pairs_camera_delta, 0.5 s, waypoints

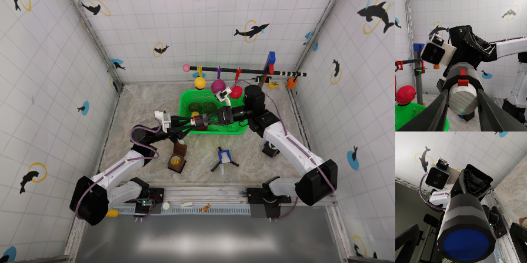R 35 -43 700, -98 21 2, 2 -1 100, 95. L -23 -33 703, 94 -29 -18, 17 85 -50, 29. Camera 945, -4 -50 -87

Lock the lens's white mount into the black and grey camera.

R: position x=+0 y=+0 z=+0 grip=-42 | L: position x=+0 y=+1 z=-3 rotation rx=+0.1 ry=+0.1 rz=+0.0 grip=-11
